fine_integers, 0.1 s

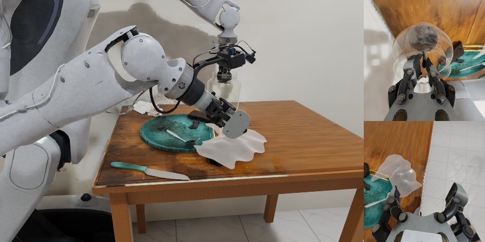R 450 -246 161, 80 12 -59, 15 -99 0, 121. L 569 257 137, 0 0 -100, -17 -98 0, 8. Camera 282 -727 364, 10 92 -38, 99 -11 0
44990,-24598,16125,-27384,-2003,-13844,12060,56889,25725,13671,31262,-2751,-24,836

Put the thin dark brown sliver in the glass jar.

44990,-24598,16125,-27384,-2003,-13844,12060,56889,25824,11737,31293,-2745,-39,384
